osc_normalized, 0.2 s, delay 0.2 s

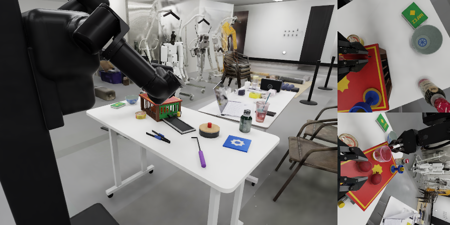R 522 85 209, 63 55 -55, 66 -75 0, 38. L 578 278 167, 0 0 -100, 90 -43 0, 13. Camera -326 -869 542, 66 66 -36, 70 -71 0

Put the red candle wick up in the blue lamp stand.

[0.000, 0.000, 0.000, 0.000, 0.000, 0.000, 0.27, 0.009, -0.006, 0.019, 0.026, -0.079, -0.059, 1.00]
